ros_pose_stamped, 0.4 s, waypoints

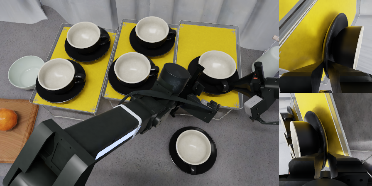R 448 -280 166, 38 75 -54, -38 -41 -83, 7. L 441 -181 167, 44 -71 -55, 41 -38 83, 7. Camera 149 -9 752, 43 1 -90, -2 -100 -2
right_pose: {position: {x: 0.4479, y: -0.2800, z: 0.1661}, orientation: {x: -0.836, y: 0.270, z: -0.072, w: 0.472}}
right_gripper: {position: 0.0074}
left_pose: {position: {x: 0.4414, y: -0.1812, z: 0.1675}, orientation: {x: 0.825, y: 0.303, z: 0.094, w: 0.467}}
left_gripper: {position: 0.0071}

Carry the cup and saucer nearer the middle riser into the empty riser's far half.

right_pose: {position: {x: 0.4468, y: -0.2811, z: 0.1557}, orientation: {x: -0.854, y: 0.275, z: -0.060, w: 0.439}}
right_gripper: {position: 0.0203}
left_pose: {position: {x: 0.4390, y: -0.1806, z: 0.1580}, orientation: {x: 0.839, y: 0.315, z: 0.085, w: 0.436}}
left_gripper: {position: 0.0199}
